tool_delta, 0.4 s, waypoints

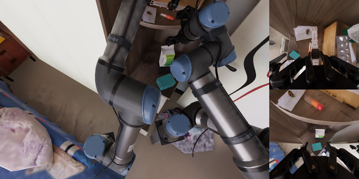R 212 545 518, -10 88 47, 98 -1 21, 69. L 181 424 646, -7 92 40, 35 -35 87, 37. Camera 1648, 0 91 42, 100 0 0

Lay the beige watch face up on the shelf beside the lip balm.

R500500500500500500499 L501533522488498515463
